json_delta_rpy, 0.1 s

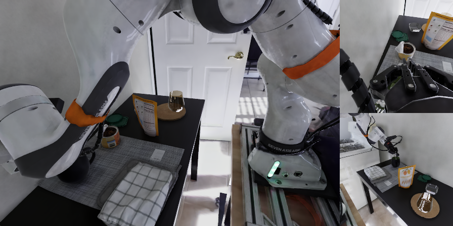R 639 165 167, 19 -79 -58, -97 -24 1, 14. Camera 183 508 534, 28 -80 -54, -95 -31 -4

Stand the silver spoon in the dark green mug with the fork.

{"arm": {"grip": 0.01}}
